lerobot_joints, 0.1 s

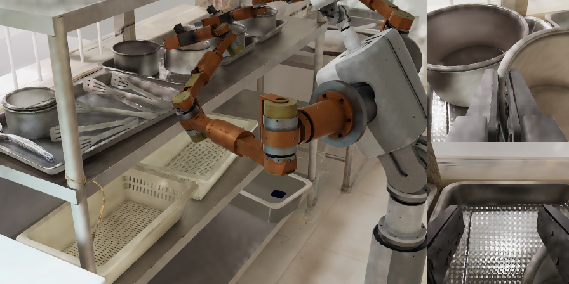R joints 51 37 -13 -96 30 63 82, 966 -384 133, 95 -5 -31, -4 -100 4, 40. L joints -30 98 -25 -60 -11 76 -65, 911 -107 133, 89 -24 -38, -26 -96 -1, 2. Base. Camera -275 1498 771, 47 -75 -46, -85 -53 0
{"right_j1.pos": 51.4, "right_j2.pos": 37.2, "right_j3.pos": -12.6, "right_j4.pos": -95.8, "right_j5.pos": 29.8, "right_j6.pos": 62.9, "right_j7.pos": 82.0, "right_grip.pos": 48, "left_j1.pos": -29.9, "left_j2.pos": 98.2, "left_j3.pos": -24.9, "left_j4.pos": -60.3, "left_j5.pos": -11.2, "left_j6.pos": 75.7, "left_j7.pos": -65.1, "left_grip.pos": 3, "forward.pos": 0.0, "left.pos": 0.0, "turn_left.pos": 0.0}

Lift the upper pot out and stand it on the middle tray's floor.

{"right_j1.pos": 51.4, "right_j2.pos": 37.2, "right_j3.pos": -12.6, "right_j4.pos": -95.8, "right_j5.pos": 29.8, "right_j6.pos": 62.9, "right_j7.pos": 82.0, "right_grip.pos": 48, "left_j1.pos": -29.7, "left_j2.pos": 97.9, "left_j3.pos": -24.9, "left_j4.pos": -61.1, "left_j5.pos": -11.0, "left_j6.pos": 76.0, "left_j7.pos": -65.3, "left_grip.pos": 0, "forward.pos": 0.0, "left.pos": 0.0, "turn_left.pos": 0.0}
